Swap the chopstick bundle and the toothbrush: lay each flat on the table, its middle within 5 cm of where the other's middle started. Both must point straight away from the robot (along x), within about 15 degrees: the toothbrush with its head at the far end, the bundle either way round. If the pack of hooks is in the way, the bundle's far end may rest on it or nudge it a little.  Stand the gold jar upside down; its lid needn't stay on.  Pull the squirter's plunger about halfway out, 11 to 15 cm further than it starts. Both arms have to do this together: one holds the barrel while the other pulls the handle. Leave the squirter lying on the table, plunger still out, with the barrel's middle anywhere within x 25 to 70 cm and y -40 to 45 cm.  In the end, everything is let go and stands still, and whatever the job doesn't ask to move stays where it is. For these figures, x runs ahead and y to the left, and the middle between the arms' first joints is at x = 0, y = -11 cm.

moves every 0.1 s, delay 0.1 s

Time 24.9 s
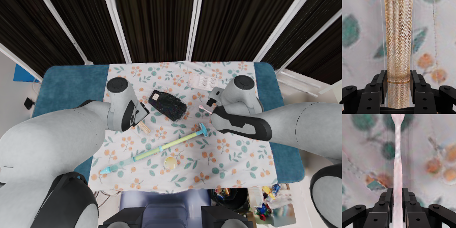C569 R562705323500600500556500583010e579567235 L456700318500600500429500430025e446563228

R510459494500503500490 L532465501499507500490
R521468491500506501490 L550485502499510500490
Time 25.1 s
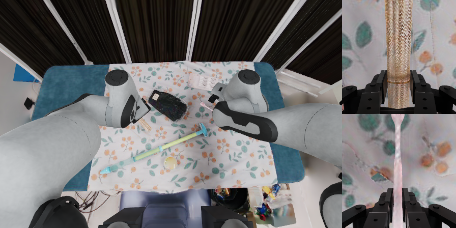C569 R564696323500600500558499582010e578563230 L463692317500600500425500434025e448561224

R527475489499508501490 L558494505500511500490
R537488485499511500490 L561500505500512500490
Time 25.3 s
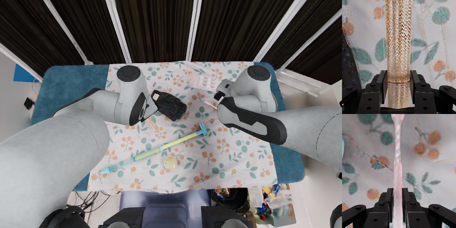C569 R569691321500600500563500578010e578560225 L475690318500600500420500441025e451561224

R542494484500513500490 L561502506500512501490
R545498483501514500490 L560501507500512501490
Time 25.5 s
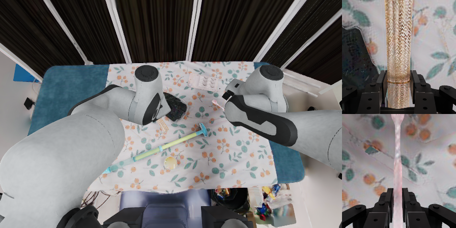C569 R578689318500600499570501571010e579559222 L488690319500600500414500448025e454563226

R545499483501514500490 L561500507500512500490
R544499483500514499490 L560500506499512500490
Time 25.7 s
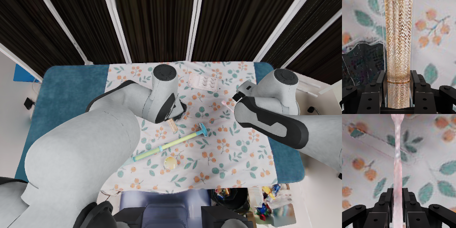C569 R588689315500600500577500564010e580558220 L501690320500600500410500457025e457565229

R544499484500514499490 L559500507499512501490
R539499486500513500490 L561501507500512501490
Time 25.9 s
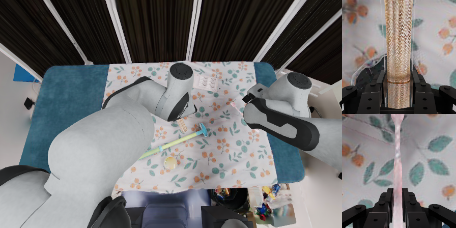C569 R597689311500600500583500555010e581557218 L513690321500600500406500465025e461568232

R534499488500511500490 L562501507500512500490
R523499491500508500490 L560501506500512500490
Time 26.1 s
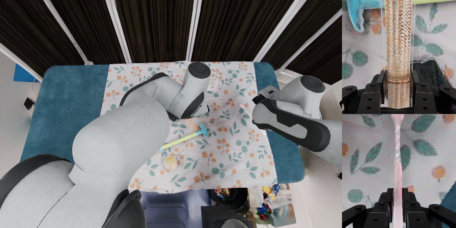C569 R605689309500600499588501548010e582557217 L527691322500600500403500474025e466572236

R516499493500505500490 L560500507500512500490
R507499496 L560503507500511501490
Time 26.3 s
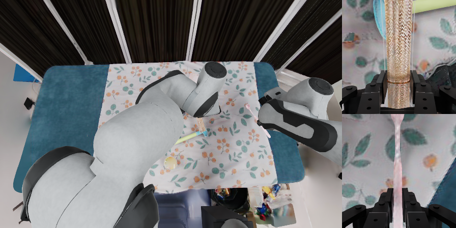C569 R608689308500600499590501544010e583557217 L539691323501600500401501483025e471577239

R502499498 L559506507500511501490
R499498500 L546521507500509501490
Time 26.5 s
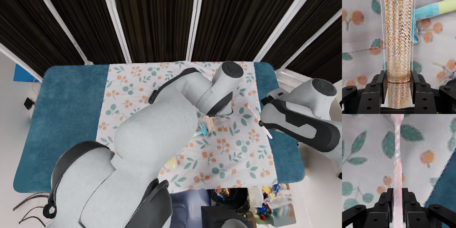C569 R609690308500600499590501544010e583557217 L549691323500600500401500489025e475582241

R499498499 L533532507500507500490
L514544505500503500490
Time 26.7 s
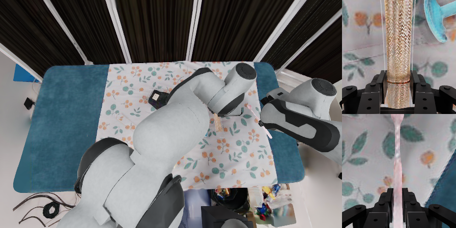C569 R609689308500600500590501544010e583557217 L559698324499600500400499497025e481591245

L506546505
L501534503
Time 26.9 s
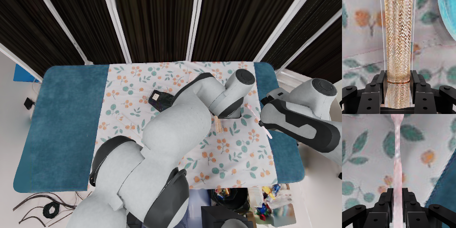C569 R609689307500600499590501544010e583557216 L560708324500600499400500497025e483597247

L501522502
L500506503
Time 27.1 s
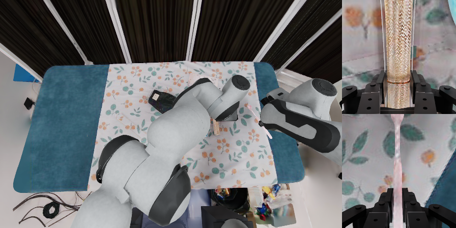C569 R609689307500600499590501544010e583557216 L561713324500600500400500497025e484600248

L500501502
L500500502
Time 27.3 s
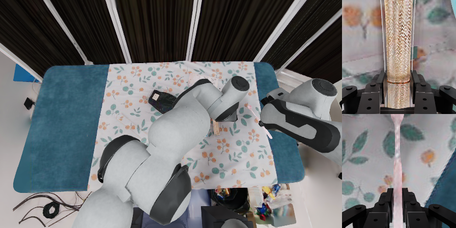C569 R609689307500600499590501544010e583557216 L561713325500600500400500497025e484600248

hold
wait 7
L500500500500501500529
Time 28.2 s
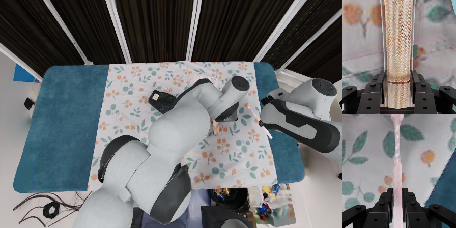C569 R609689307500600500590501544010e583557216 L561714325500600500400500497025e484600248

L500500500500501500529
L500500500500500500529
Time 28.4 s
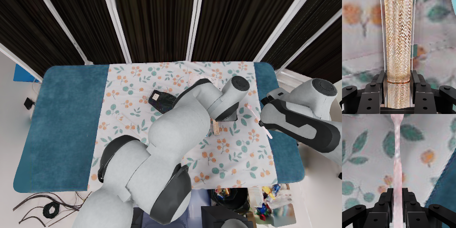C569 R609689307500600500590501544010e583557216 L561714325500600500400500498033e484600248

L500500500499500500521
L500490500499500500512
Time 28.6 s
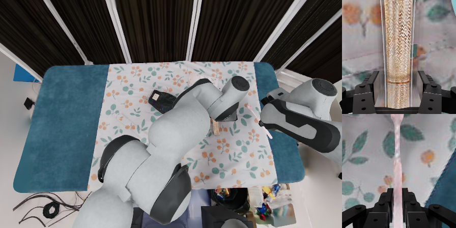C569 R609689307500600500590501544010e583557216 L561714325500600500400500497050e484601248

L500479500
L497460499
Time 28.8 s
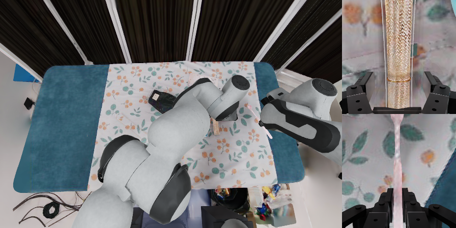C569 R609689307500600500590501544010e583557216 L561710326500600500400500497053e484599248

L493449496500499500500
R490501501500501500490 L477454493500496500500
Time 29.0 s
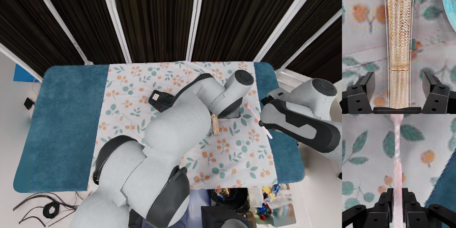C569 R609689307500600500590501544010e583557216 L560700326500600500400500497053e482593245

R480501501500502500490 L463466491500494500500
R460501502500503500490 L446484488499491500500
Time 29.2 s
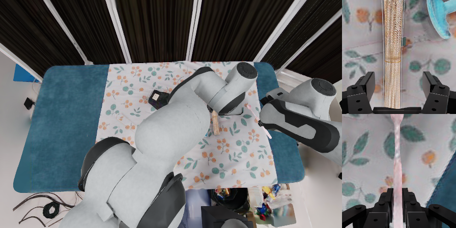C569 R605689308499600499590501543010e582557216 L553692324499600500400499492053e477585242

R448500501501504499490 L440491487500489499500
R439499502501505499490 L436494485500489499500
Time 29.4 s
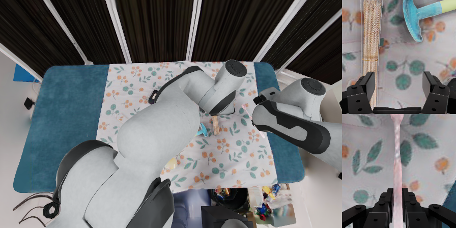C569 R595689308500600500592500540010e579556216 L541690322499600499401499484053e471578239

R438500501500505500490 L437494485500489499500
R440501502500505500490 L438494486500489500500
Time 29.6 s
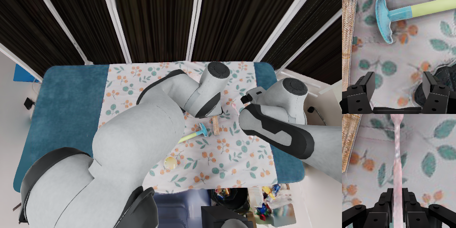C569 R581689309500600500593500537010e576555215 L528688319500600499403500476053e465571234

R440501502500505500490 L439494487500489500500
R438501502500505500490 L438494486500489500500
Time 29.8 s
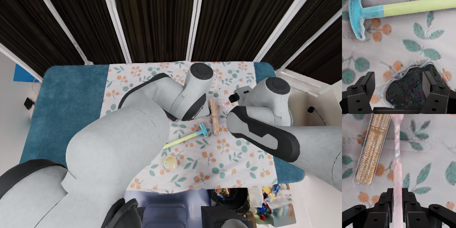C569 R572689309500600500594500534010e574555215 L518687318500600499405500470053e462567231

R438501503500505500490 L438493486500489500500
R439502504500505500490 L438493487501489500500
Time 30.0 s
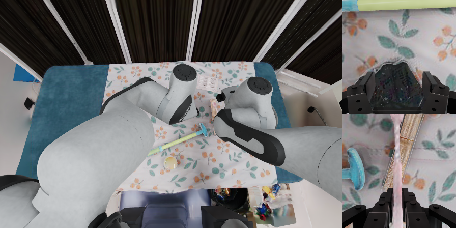C569 R558689309500600500595500531010e571555216 L505686315499600499407499462053e458563226

R439502504499505499490 L439493486501489499500
R439502503499505499490 L438494486500489499500
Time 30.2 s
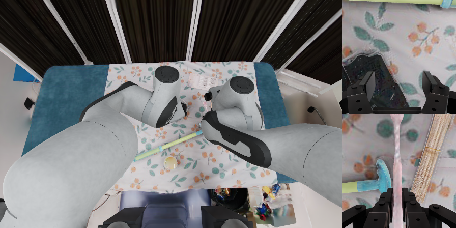C569 R542690309500600500596500527010e568557219 L489684312500600500412499453053e453559219

R439501505499505500490 L437494486500489500500
R440501504500505500490 L439494488500489500500
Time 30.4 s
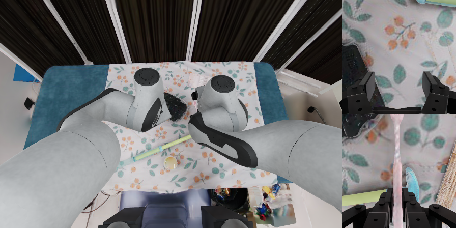C569 R529690310499600500597500523010e566558222 L476683309500600499416499446053e450556214

R440502504500505499490 L440494487501489500500
R438501504500505499490 L439493487500489499500
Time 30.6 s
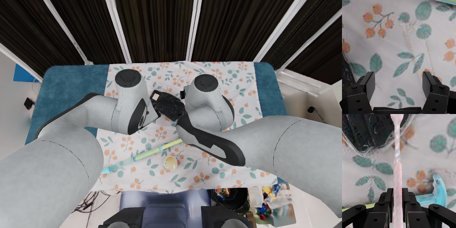C569 R516690310500600501598500520010e563560225 L463682307500600500421499439053e448554210

R438501504499505499490 L438493487500489499500
R440501505499505500490 L439493487500489499500
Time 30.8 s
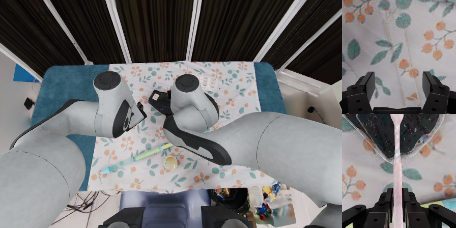C569 R503690311499600500599500516010e560563229 L450680305500600500426500432053e446553206

R440502505500505499490 L439494487500489500500
R439502505500505499490 L440494486500490500500
